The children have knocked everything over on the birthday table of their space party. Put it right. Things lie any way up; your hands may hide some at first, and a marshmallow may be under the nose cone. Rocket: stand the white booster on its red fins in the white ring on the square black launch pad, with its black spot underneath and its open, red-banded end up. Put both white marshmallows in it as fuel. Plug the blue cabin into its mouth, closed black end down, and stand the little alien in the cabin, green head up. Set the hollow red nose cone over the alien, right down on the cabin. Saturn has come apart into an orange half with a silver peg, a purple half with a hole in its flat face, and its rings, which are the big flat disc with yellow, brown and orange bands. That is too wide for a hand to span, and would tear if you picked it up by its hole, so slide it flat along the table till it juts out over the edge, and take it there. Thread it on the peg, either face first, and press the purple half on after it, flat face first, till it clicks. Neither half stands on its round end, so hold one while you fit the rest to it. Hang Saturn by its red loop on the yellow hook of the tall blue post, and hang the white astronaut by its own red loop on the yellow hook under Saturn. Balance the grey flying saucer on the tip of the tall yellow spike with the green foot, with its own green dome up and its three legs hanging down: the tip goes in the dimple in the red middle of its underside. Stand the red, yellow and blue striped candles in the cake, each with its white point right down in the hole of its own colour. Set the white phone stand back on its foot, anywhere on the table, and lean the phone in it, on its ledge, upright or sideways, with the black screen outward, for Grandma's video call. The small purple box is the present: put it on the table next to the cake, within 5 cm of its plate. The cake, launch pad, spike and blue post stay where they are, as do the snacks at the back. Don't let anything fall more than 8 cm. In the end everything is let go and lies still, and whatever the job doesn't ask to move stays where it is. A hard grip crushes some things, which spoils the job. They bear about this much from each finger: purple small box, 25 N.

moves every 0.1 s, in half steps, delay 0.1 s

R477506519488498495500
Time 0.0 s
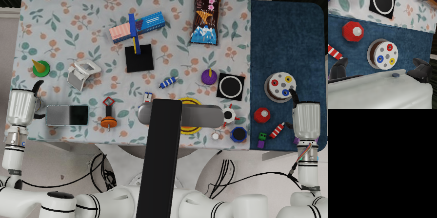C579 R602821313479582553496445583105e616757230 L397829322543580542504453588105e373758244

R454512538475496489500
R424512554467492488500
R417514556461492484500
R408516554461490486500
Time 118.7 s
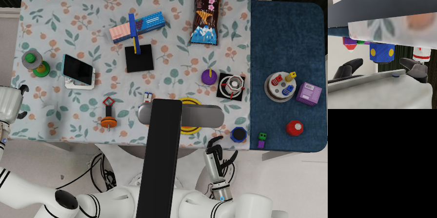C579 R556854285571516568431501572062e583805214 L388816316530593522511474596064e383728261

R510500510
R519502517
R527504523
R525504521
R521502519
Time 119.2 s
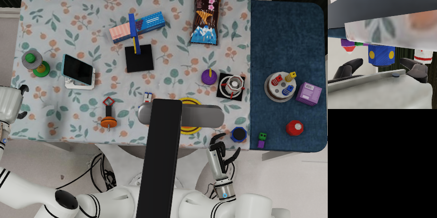C579 R559854288571517568431501572062e584804216 L388816316530593522511474596064e383728261

R515502513
R513502511
R512504509
R515504511
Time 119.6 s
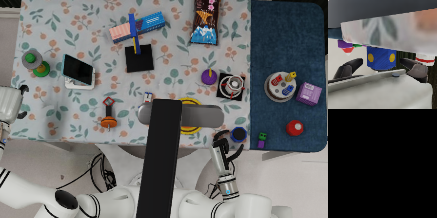C579 R562854291571517568431501572062e585804218 L388816316530593522511474596064e383728261

R512502509
R510502510
R508502508
R506502504500500498460
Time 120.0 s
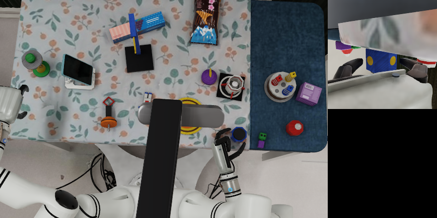C579 R564855292571516568431501572062e586804219 L388816316530593522511474596064e383728261

R504500502500500498460
R504500502500500500460
R502500502500500500460
R502500500500500498460
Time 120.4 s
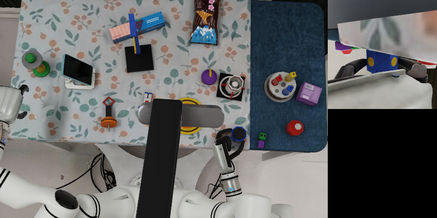C579 R564855292571516568431501572051e586804219 L388816316530593522511474596064e383728261

hold
hold
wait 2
R502484498500500502490
R504468498
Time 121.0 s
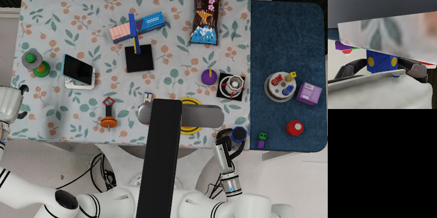C579 R565854292571516568431501572051e588802219 L388816316530593522511474596064e383728261

R514460491497502514490
R521458487493502524490
R533460482490506535490
R539466480488508543490
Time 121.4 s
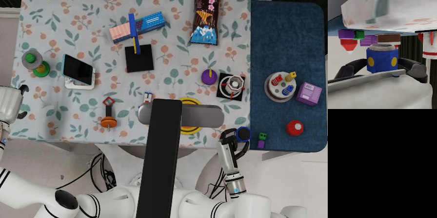C579 R568847291570527566432495573051e595796218 L388816316530593522511474596064e383728261

R541472482486508551490
R539474486488508553490
R536476492488510553490
R532476497490510553490
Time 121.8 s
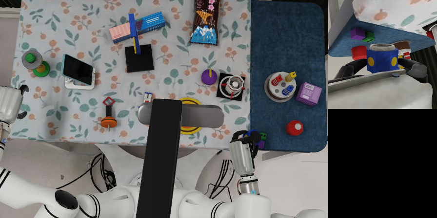C579 R575841288557557559442478578051e604786216 L388816316530593522511474596064e383728261

R528478501492510552490
R526480503492510552490
R522480507495510554490
R523478511494510552490
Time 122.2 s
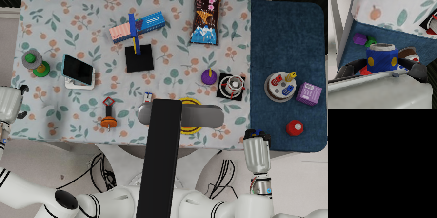C579 R580837288532579551460462584051e609778217 L388816316530593522511474596064e383728261

R519480515496512552490
R517482517498512552490
R511486522498512552490
R509486524500512552490
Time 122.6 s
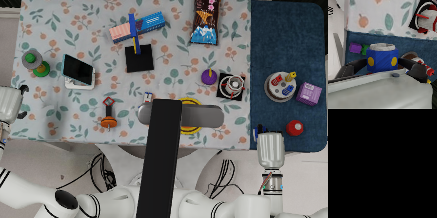C579 R583834291502588548484453587051e612772219 L388816316530593522511474596064e383728261

R505486528503510554490
R503488530503512554490e503496520
R500490534502512552490
R496490536505512554490
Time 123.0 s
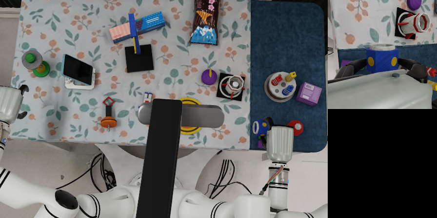C579 R583831297471582550511451586051e613771221 L388816316530593522511474596064e383728261

R490494539507512554490
R488496543507512554490
R484496547507512554490
R482496549509512554490
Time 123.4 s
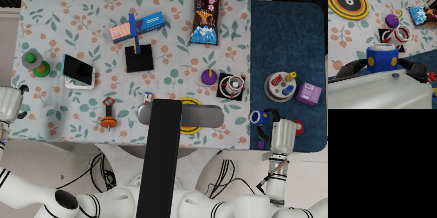C579 R582829305447562557537457582051e611775224 L388816316530593522511474596064e383728261

R476498551511514554490
R474498553511514554490
R471498559513514555490
R469500562515514553490
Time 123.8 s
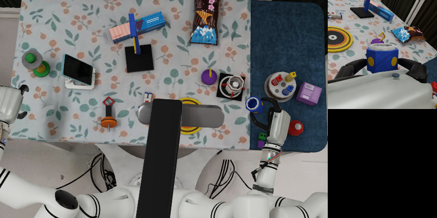C579 R578828315433534567560470575051e607783228 L388816316530593522511474596064e383728261

R461504566515514553490
R459504568516514551490
R459510566514512545490
R461518560512510539490
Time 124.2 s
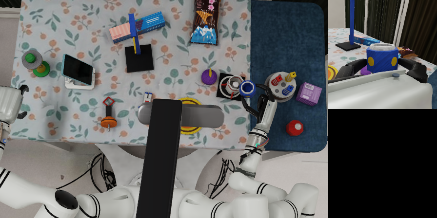C579 R571828328434501575574488566051e597794234 L388816316530593522511474596064e383728261

R468524546509508530490
R474526533507506520490
R485524519502502510490
R490520506
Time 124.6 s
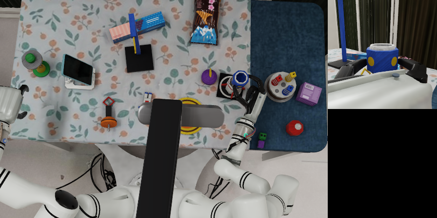C579 R566833337439484578579498561051e587802240 L388816316530593522511474596064e383728261

R498512500
R496504500e495500512
R496500500e497498512
hold
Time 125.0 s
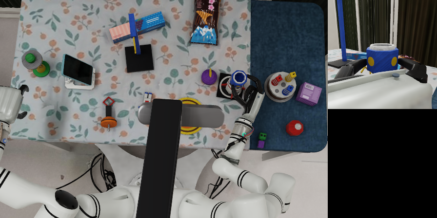C579 R565835337439483578579499561051e585803241 L388816316530593522511474596064e383728261

hold
hold
hold
R498504498500504500490
R498508496500508500490
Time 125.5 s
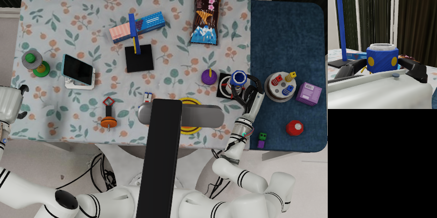C579 R565835337440483578579499561051e585803242 L388816316530593522511474596064e383728261

R496514498
R498516498
R500510500
R498510500e493500516
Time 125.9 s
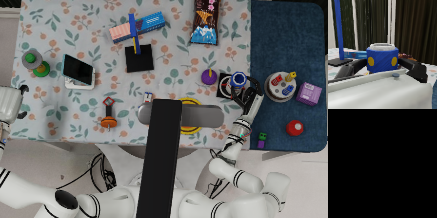C579 R565837337442484580581499558051e582804242 L388816316530593522511474596064e383728261

R498512500e489500521
R498512500
R500508500
R498504500
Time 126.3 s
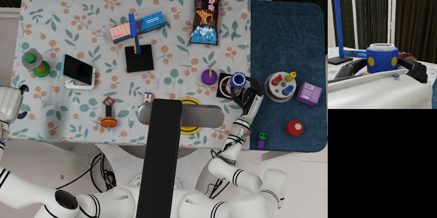C579 R565839337442483580581499558051e581804244 L388816316530593522511474596064e383728261

hold
hold
hold
hold
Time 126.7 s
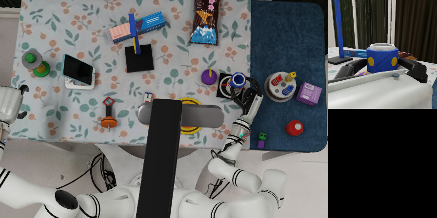C579 R565839337442483580581499558051e581804244 L388816316530593522511474596064e383728261

hold
hold
R500500500500500500528
R502500500500500500528
R510502490500500500523
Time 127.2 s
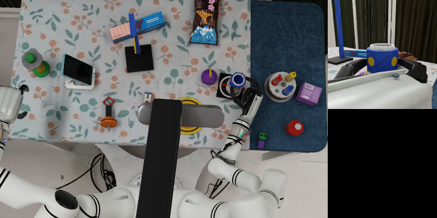C579 R565839337442483580581499559058e581804244 L388816316530593522511474596064e383728261

R517504479500500500506
R533504468496502500500
R542502462492504502500e541480484
R554498457482506507500e565462479
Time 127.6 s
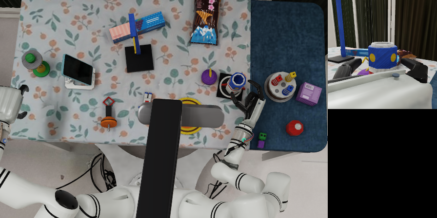C579 R568840332442484580581501558066e585802241 L388816316530593522511474596064e383728261

R562496457472506511500
R566488461461508516500
R564486465453508518500
R559480469453508520500
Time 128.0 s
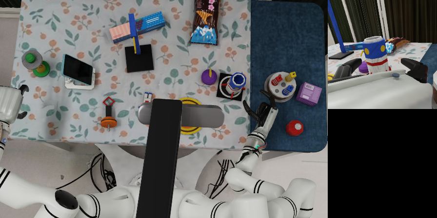C579 R579840324447499584583520553066e600791237 L388816316530593522511474596064e383728261

R553484471451506518500
R543486474455504514467
R537486476457502512467
R533490474456502510484
